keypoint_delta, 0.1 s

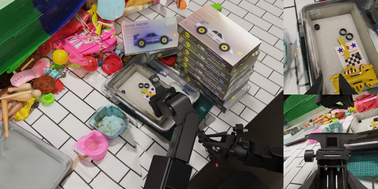R 226 1074 445, -95 2 30, 29 40 87, 35. L 43 1027 588, -41 72 56, 80 -1 59, 20. Camera 1151, 0 86 51, 100 0 0

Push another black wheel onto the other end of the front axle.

R498495501510516530490478471 L475500527488501494493502489
